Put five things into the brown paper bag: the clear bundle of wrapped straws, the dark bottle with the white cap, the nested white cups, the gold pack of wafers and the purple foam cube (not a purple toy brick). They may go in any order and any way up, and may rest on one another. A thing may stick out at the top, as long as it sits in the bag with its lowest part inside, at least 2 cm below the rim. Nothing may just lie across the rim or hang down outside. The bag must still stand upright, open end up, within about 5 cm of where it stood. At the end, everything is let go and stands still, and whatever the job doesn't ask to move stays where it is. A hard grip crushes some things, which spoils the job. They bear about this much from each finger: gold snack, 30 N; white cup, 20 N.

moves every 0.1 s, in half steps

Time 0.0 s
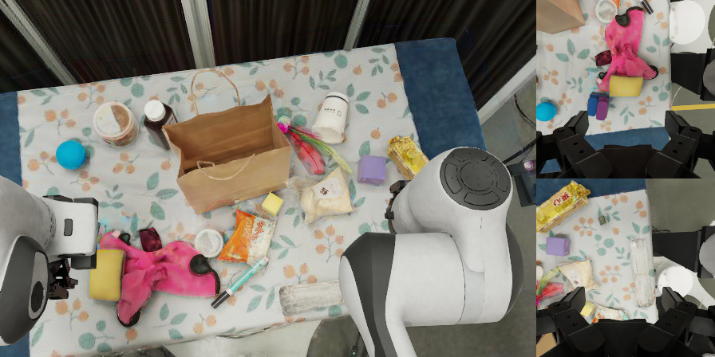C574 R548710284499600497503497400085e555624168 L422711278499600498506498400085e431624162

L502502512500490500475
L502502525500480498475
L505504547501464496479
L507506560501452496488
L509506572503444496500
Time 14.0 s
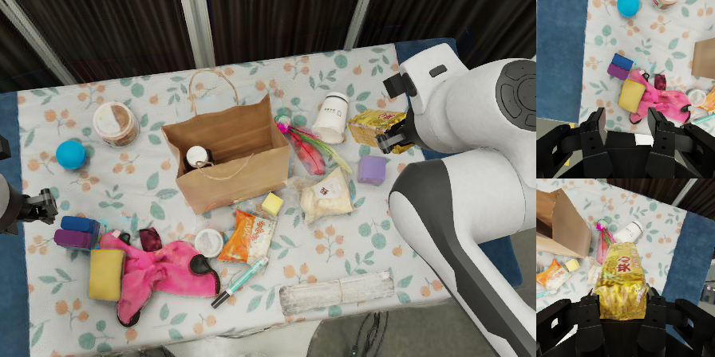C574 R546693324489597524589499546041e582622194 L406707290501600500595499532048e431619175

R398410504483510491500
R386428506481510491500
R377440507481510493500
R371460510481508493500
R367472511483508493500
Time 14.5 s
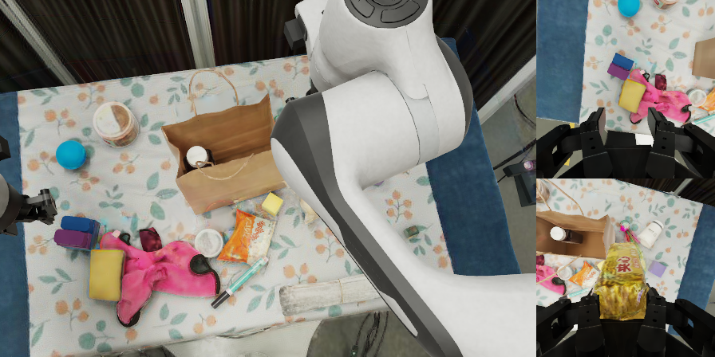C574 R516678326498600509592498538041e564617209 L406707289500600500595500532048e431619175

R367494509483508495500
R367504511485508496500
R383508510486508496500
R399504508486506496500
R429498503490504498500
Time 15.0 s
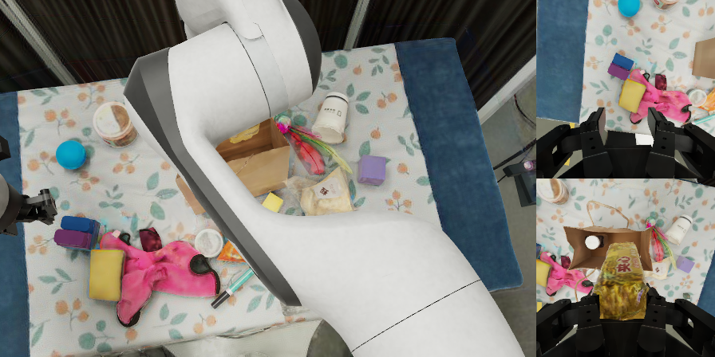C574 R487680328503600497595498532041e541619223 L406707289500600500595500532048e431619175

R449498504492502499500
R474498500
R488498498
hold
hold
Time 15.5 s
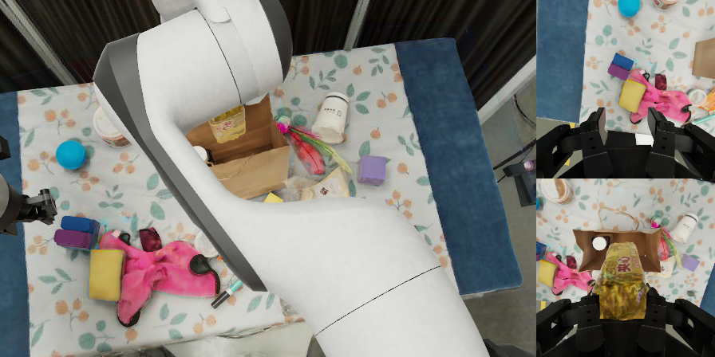C574 R482679328504600494595498531041e536621226 L406707289500600500595500532048e431619175

R496500497
hold
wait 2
R496516501504500501500
R492532501508500499500
R494562501506500499500
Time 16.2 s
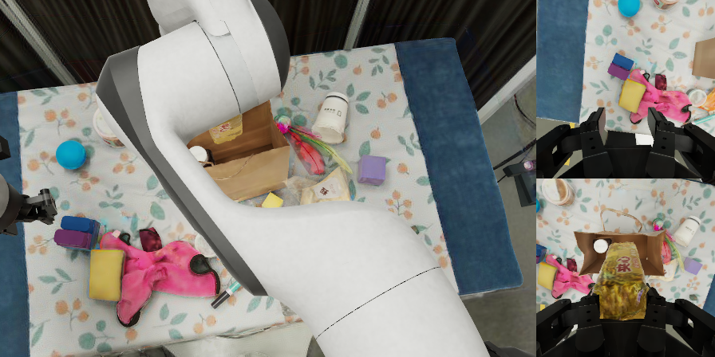C574 R481682328503600496595498531041e537621226 L406707290500600500595500532048e431619175

R498580500
R501594504
R499598506
R495598503
R495598503
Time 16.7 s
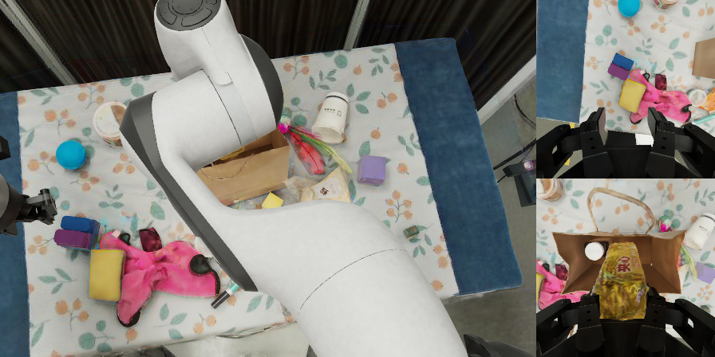C574 R481708328504600497595497531041e534621227 L406707290500600500595500532048e431619175

R497600504
R497600506
R497600506
R497598506
R497588504
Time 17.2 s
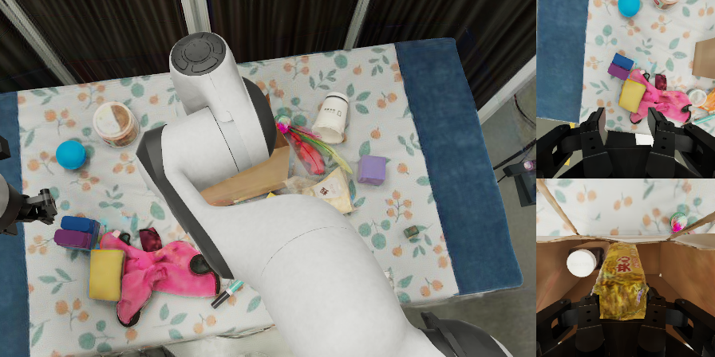C574 R480734329504600497595497531041e527625231 L406707290500600500595500532048e431619175

R497578504e481518527
R497556504e490514523
R499542504
R499530504
R496530501
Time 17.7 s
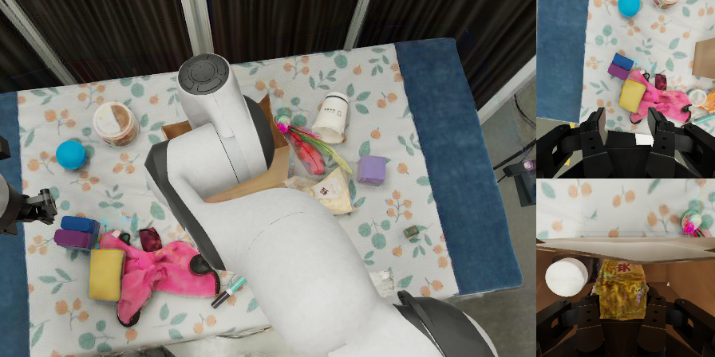C574 R480746329504600497595497531041e524628235 L406707290500600500595500532048e431619175

R498520502
R500508502
hold
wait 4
R500502500500500500510
R500502500500500500510
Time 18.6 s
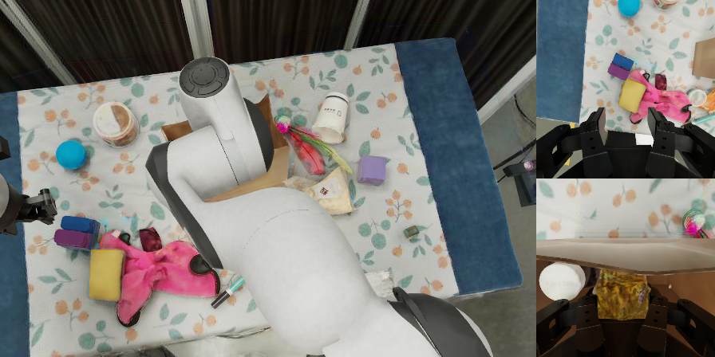C574 R480748329504600497595497531048e523629236 L406707290500600500595500532048e431619175

R500500502500500500506
R498496502
R500478500
R502462500
R502430498
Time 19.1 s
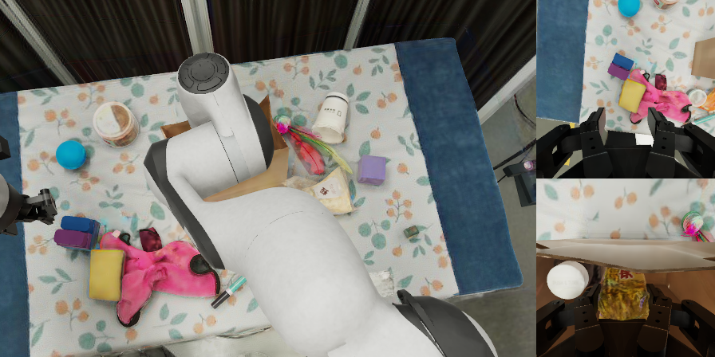C574 R479744329503600497595498532050e525628235 L406707290500600500595500532048e431619175

R504412499
R503398496
R504392499
R514392498500504498500
R522394499498508498500
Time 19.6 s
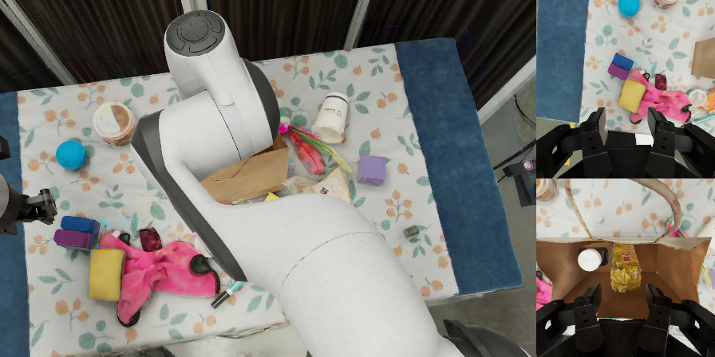C574 R480717329503600497595498530050e533622229 L406707290500600500595500532048e431619175

R571430501494524497500
R610462507492540497500
R641492506490550498500
R634494499492552501500
R619508476490554500500
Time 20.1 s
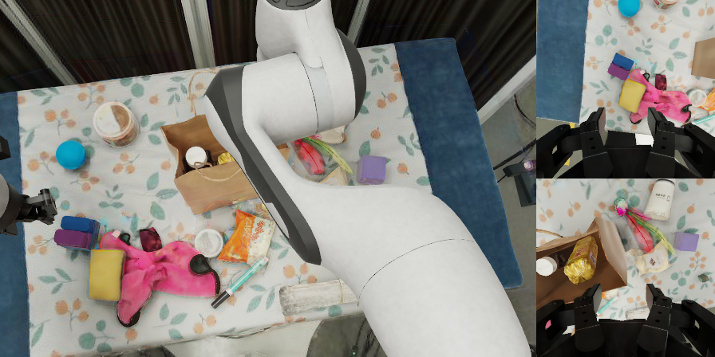C574 R509710330501599489599498490050e544619225 L406707290500600500595500532048e431619175

R618528460489558502500
R599554435489556502500
R583562424493554505500
R567572411493550505500
R565574411495548505500
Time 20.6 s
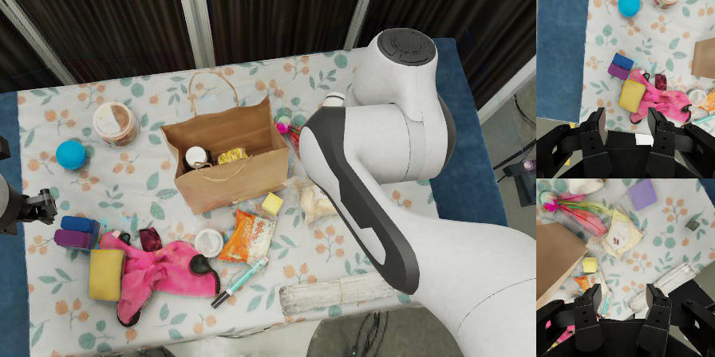C574 R532724312489598482582499443050e559617214 L406707290500600500595500532048e431619175

R565576409495548505500
R561574410497550506500e541502436
R561576408497550508500e533504434
R563576411497550508500
R558574412497548508500
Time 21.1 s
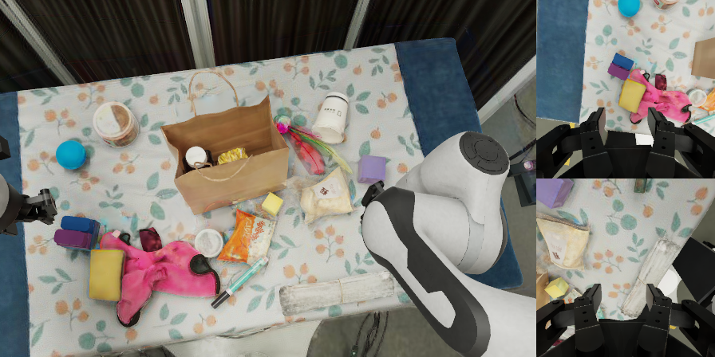C574 R548744290475596486548499412050e569618199 L406707290500600500595500532048e431619175

R558572414499546508500
R552562425499540506500
R545556434501536506500
R529536456499526504500
R521528467499518504500
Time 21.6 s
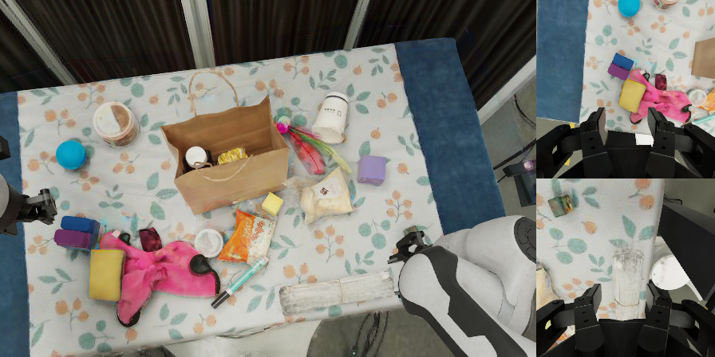C574 R560757273467594494517500401050e572619190 L406707290500600500595500532048e431619175

R508512485500506502500
R503504496
hold
hold
hold
hold
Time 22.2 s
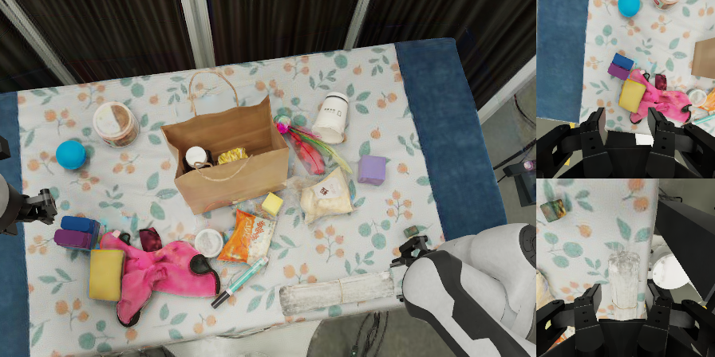C574 R560758272466594495515500401050e572619191 L406707290500600500595500532048e431619175

R498514500500500500527
R498528500500500500527
R496550499500500500524
R494562501500498500515
R493564503502498500507
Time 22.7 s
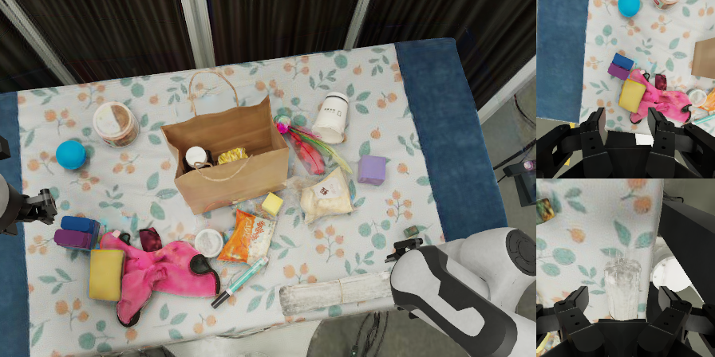C574 R559768272466594494516500401078e570618204 L406707290500600500595500532048e431619175

R493560503
R493548503
R494540501
R495532503
R495528503
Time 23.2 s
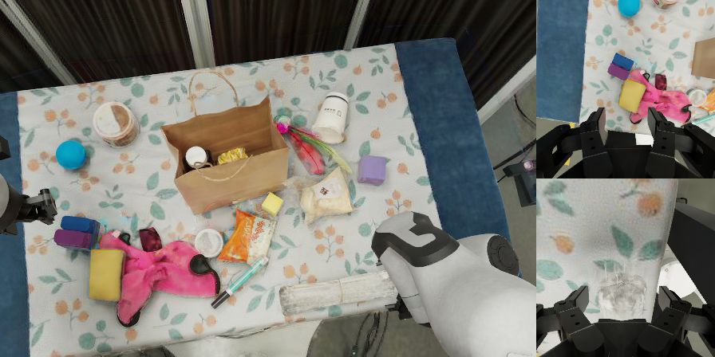C574 R558779272467594494516500401077e551619227 L406707290500600500595500532048e431619175

R497516504
R498504502
Re519496493
hold
hold
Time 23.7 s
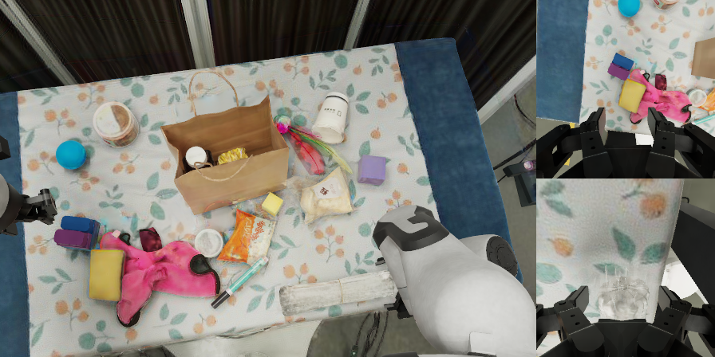C574 R557781272466594495516500401077e546621231 L406707290500600500595500532048e431619175

hold
hold
hold
hold
R502500500500500500463
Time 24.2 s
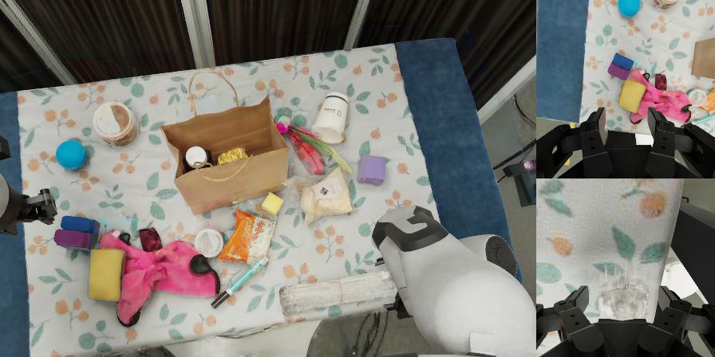C574 R557781272466594495516500401077e546621231 L406707290500600500595500532048e431619175

R500498500500500500463
R500500500500500500467
R500500500500500500475
R500500500500500500484
R500500500500500500493
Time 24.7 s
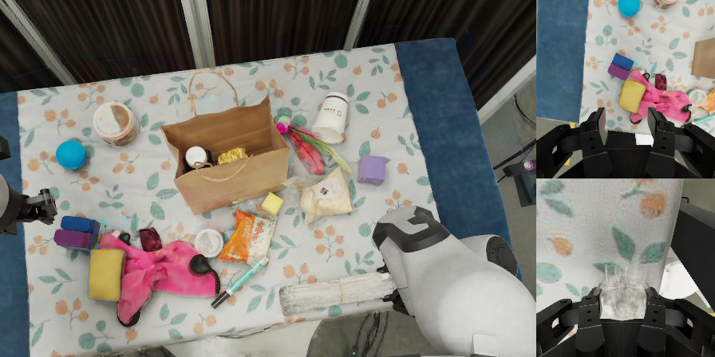C574 R557781272466594495516500401040e548620230 L406707290500600500595500532048e431619175

hold
hold
R500486502500498500500
R499470506
R496444510500496500500
R496428510502494502500
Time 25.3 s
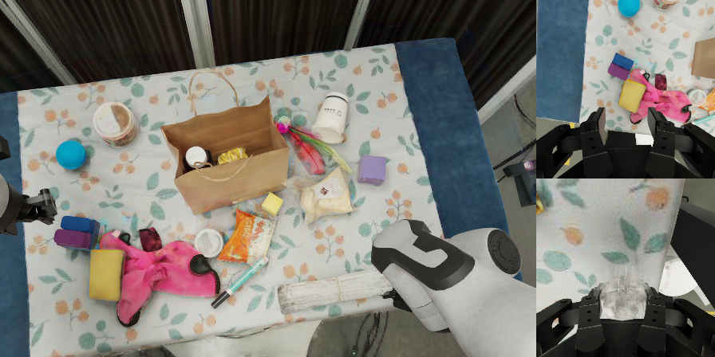C574 R556775273465594494518500402040e563618218 L406707290500600500595500532048e431619175

R506412511500490498500e595502349
R505396519501490496500e555508347
R505394519501492496500e530512361
R502408512498492498500
R494426509498492500500
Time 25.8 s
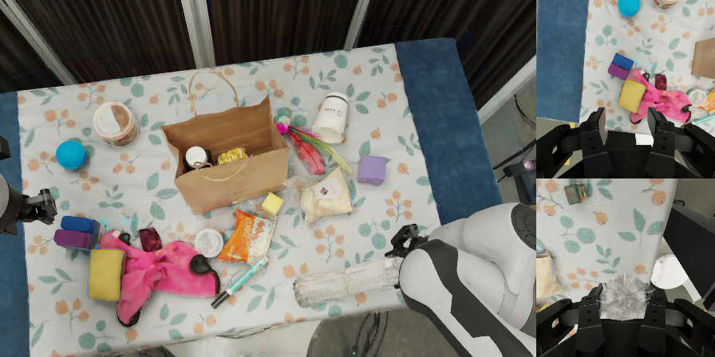C574 R556752277466594492526501403040e575620189 L406707290500600500595500532048e431619175

R496426512498492498500
R503438509
R503454505498496500500
R500482502
R500494500
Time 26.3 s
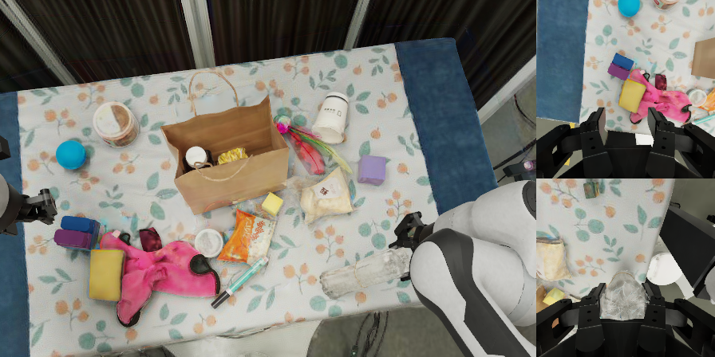C574 R556741279467594489530500405040e576622181 L406707290500600500595500532048e431619175

hold
hold
R500500498500500500460
R500500498500500500460
R500500498500500500464
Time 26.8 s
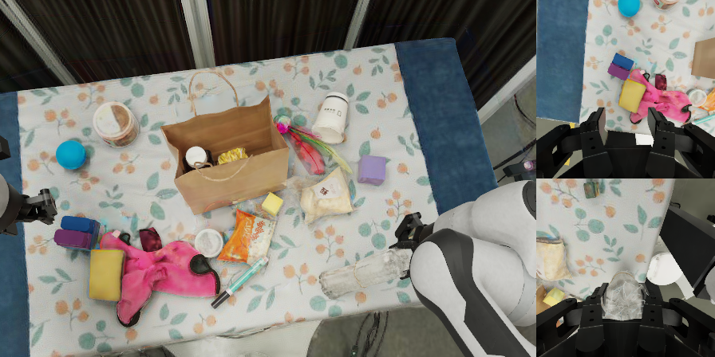C574 R556741279467594489530500405033e576622181 L406707290500600500595500532048e431619175

R500500500500500500467
R495484505500494498467
R492468511501488496467
R482436523501480494490
R479418529501474492490
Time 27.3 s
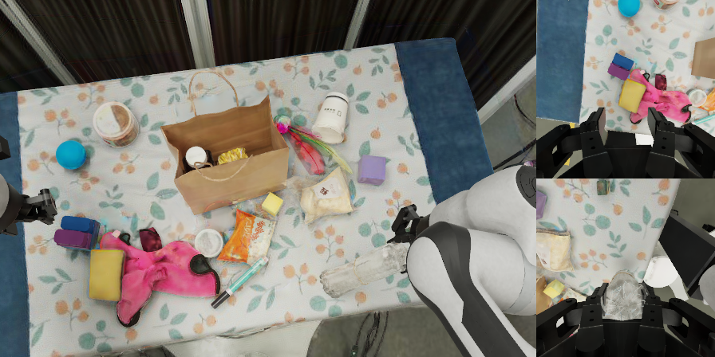C574 R554733282472595487540500408033e576623181 L406707290500600500595500532048e431619175

R474396538502464488490
R471384542502460486490
R468376546502458486490
R468376546502458486490
R468378548504458488490
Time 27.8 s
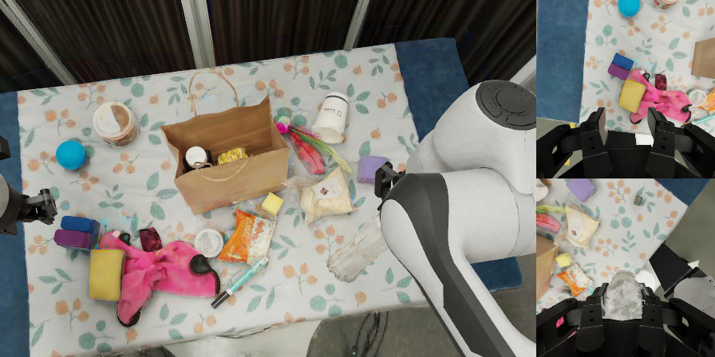C574 R546703292489598484571496429032e576621186 L406707290500600500595500532048e431619175

R468378548506456489490
R466380549508456489490
R462382551508456487490
R442394558508452489490
R429404564510450489490
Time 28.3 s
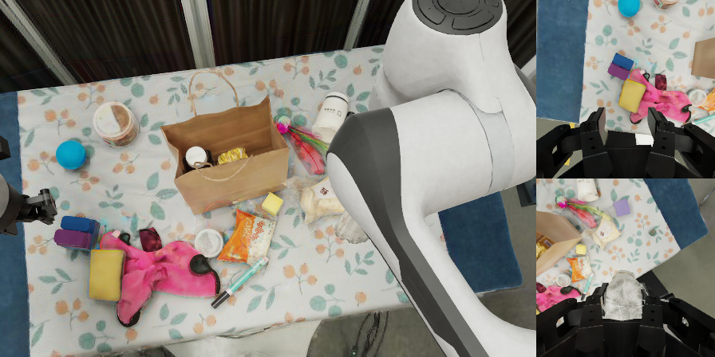C574 R535673306504600491593493464032e569618198 L406707290500600500595500532048e431619175

R410432573512450490490
R401452574514450490490
R389480574513452494490
R387496575513456496490
R387508573512458498490
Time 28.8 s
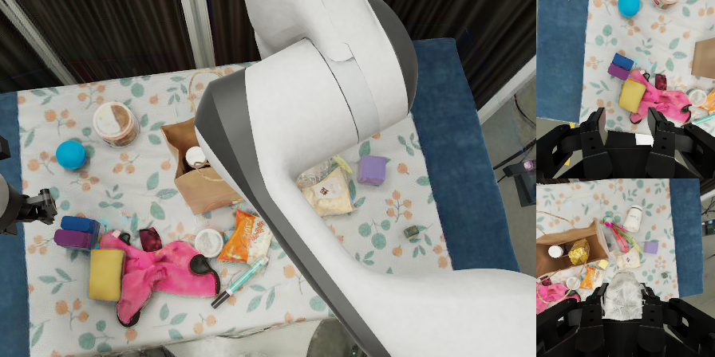C574 R509666324511599507599488506032e555616213 L406707290500600500595500532048e431619175

R386510571512458498490
R397508561512464500490
R413506551510470502490
R439502537506478501490
R453502527504484501490
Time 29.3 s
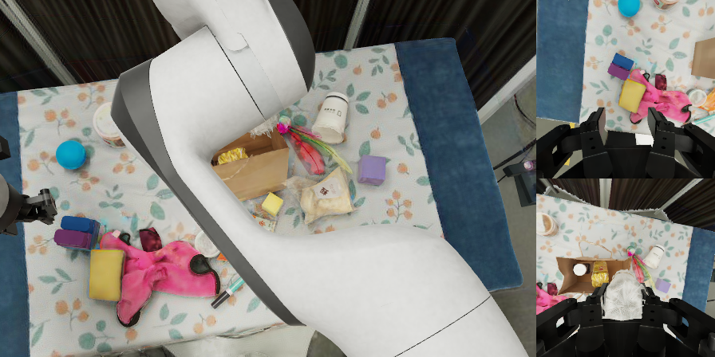C574 R488668338509598519594485531032e543618222 L406707290500600500595500532048e431619175

R472500512502492500490
R485500504
hold
R496500497
R494500497
R494500497
R496500497
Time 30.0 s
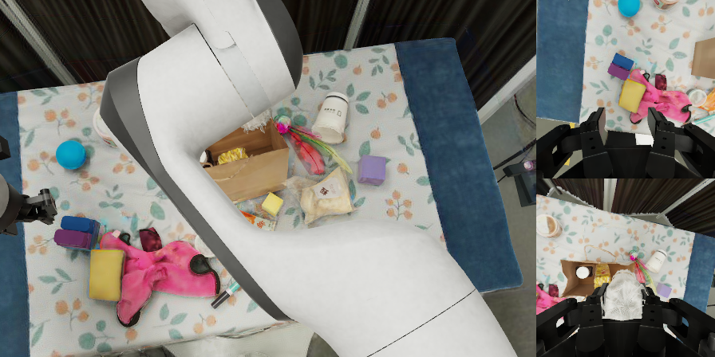C574 R486668339508598520593485533032e541619223 L406707290500600500595500532048e431619175

hold
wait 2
R500516502
R500532502
R499562504
R499578504
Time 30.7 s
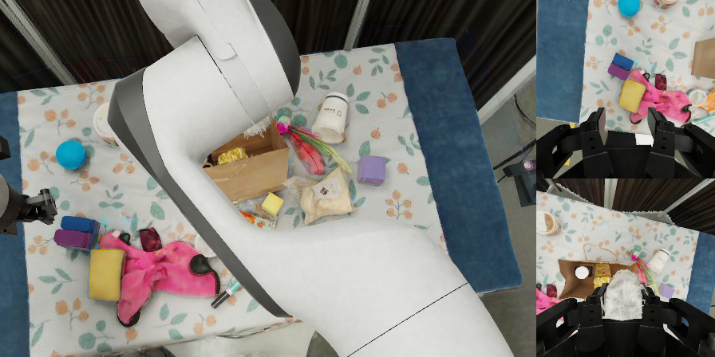C574 R485676339508598519593486533032e541619223 L406707290500600500595500532048e431619175

R502592502
R502594502
R502596502
R499596504
R499598506
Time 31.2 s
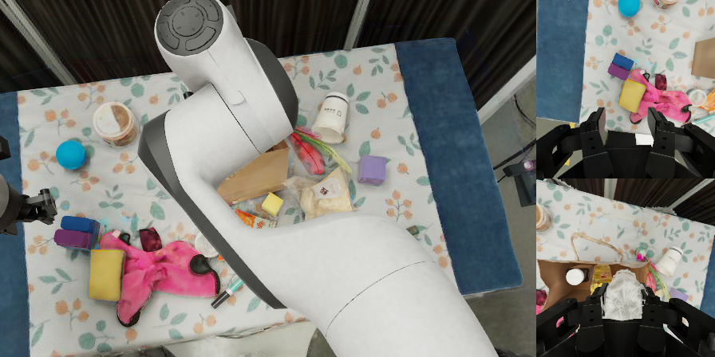C574 R485701339508598519593486533032e540620224 L406707290500600500595500532048e431619175

R499598506
R501596506
R499596504
R497586504
R497576504
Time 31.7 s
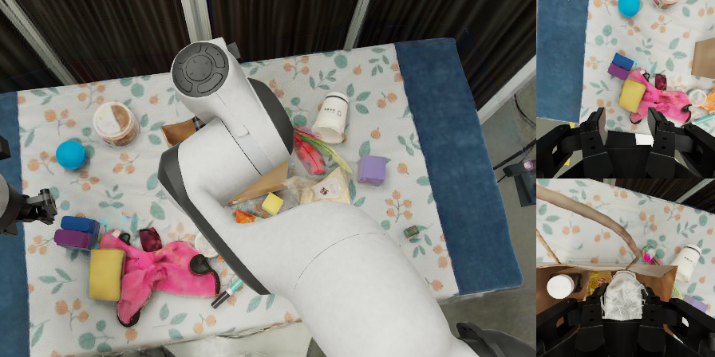C574 R485725339509598520593485533032e534622229 L406707290500600500595500532048e431619175

R499552504
R500540502
R500530502
R498532502
R498520502
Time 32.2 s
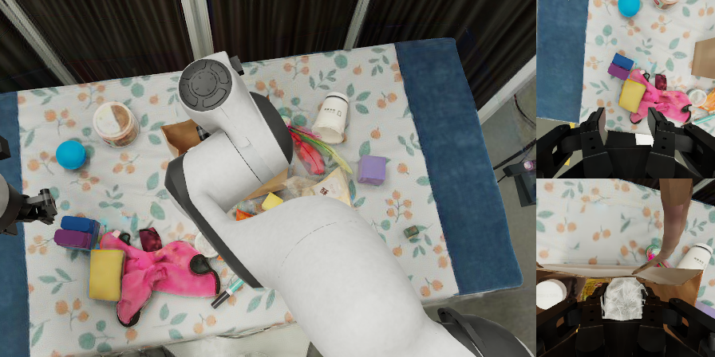C574 R485734339508598520593485533032e531624232 L406707290500600500595500532048e431619175

R498508502
hold
hold
hold
R500500500498500500516
R500500500498500500516
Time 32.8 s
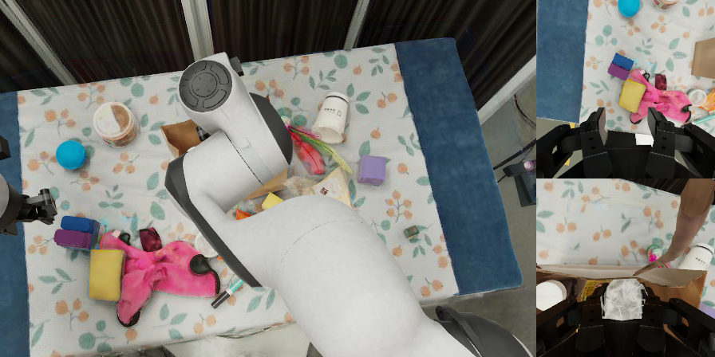C574 R485734339508598520593485533036e531624232 L406707290500600500595500532048e431619175

R500500500498500500516
R498500502500500500509
R498486500
R498468500
R497436493
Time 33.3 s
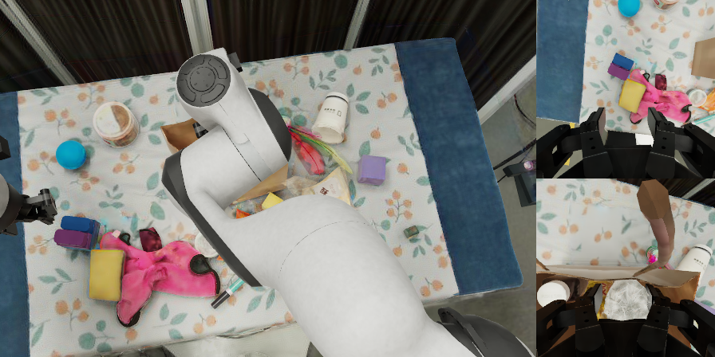C574 R485732340508598520593486533048e531624232 L406707290500600500595500532048e431619175

R498418489
R510406489498502500500
R526406490
R576442496496510501500
R614476498494514501500
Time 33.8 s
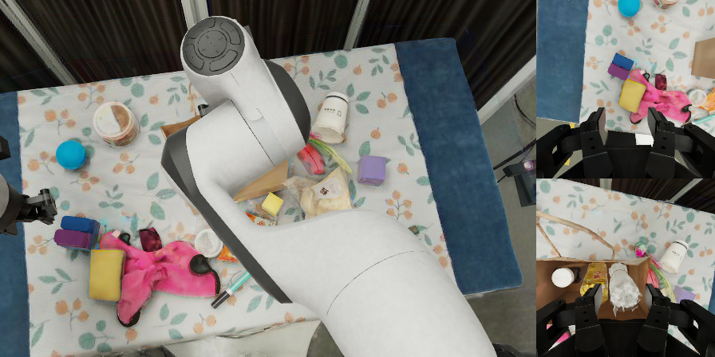C574 R494710338508598517595487529048e541619224 L406707290500600500595500532048e431619175

R637504501491516503500
R626502500493514505500
R616508494493516505500
R623524493493516505500
R613554491493516505500
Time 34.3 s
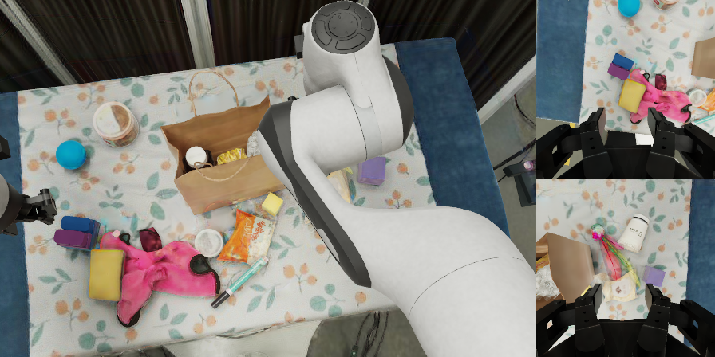C574 R527714338507599509599492514048e551618221 L406707290500600500595500532048e431619175

R601570492493518505500
R579594488493518505500
R566606492495516505500
R554614490495514507500
R548612489495514505500
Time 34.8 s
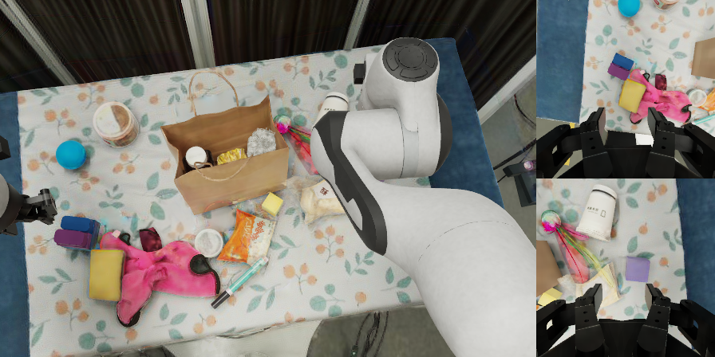C574 R547739335503600502600497499048e548620229 L406707290500600500595500532048e431619175

R540594492497512506500
R533580493497510504500
R523554496499508504500
R516540499499506504500
R504518499
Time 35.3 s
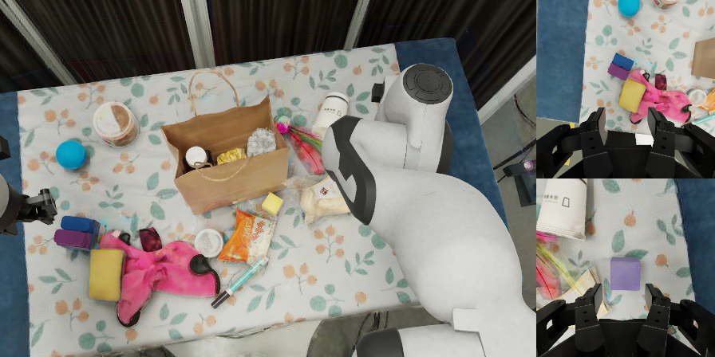C574 R554755333500600500600500491048e544624238 L406707290500600500595500532048e431619175

R500506498e510500504
hold
hold
hold
hold
